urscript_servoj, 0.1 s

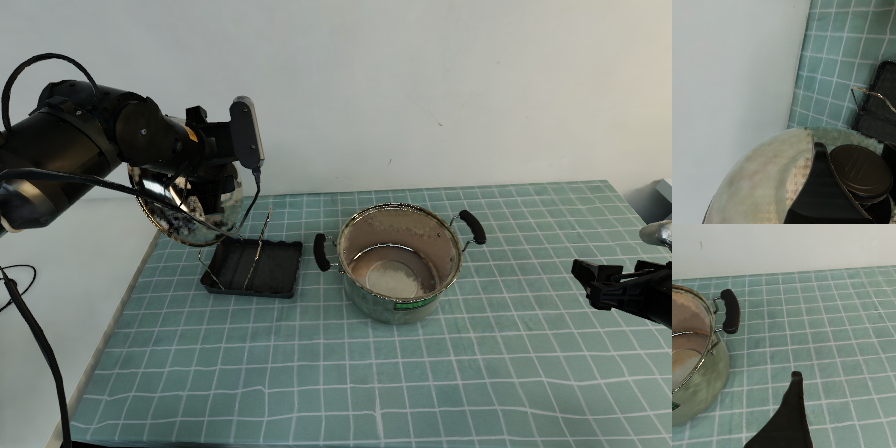R joints -2 35 -28 0 32 0, 227 -316 224, 82 -7 -58, -8 -100 1, 70. L joints -15 82 -79 7 49 64, 392 205 284, 65 -8 -76, -76 -15 -63, 36. Camera 16 30 573, 67 3 -75, -1 -100 -5
servoj([-0.0397, 0.6194, -0.4944, 0.0010, 0.5572, -0.0001]) # right
rq_move(77) # right
servoj([-0.2535, 1.4380, -1.3718, 0.1245, 0.8505, 1.1165]) # left
rq_move(163) # left

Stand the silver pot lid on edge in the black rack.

rq_move(75) # right
servoj([-0.2142, 1.4164, -1.3888, 0.1542, 0.9311, 1.1937]) # left
rq_move(255) # left
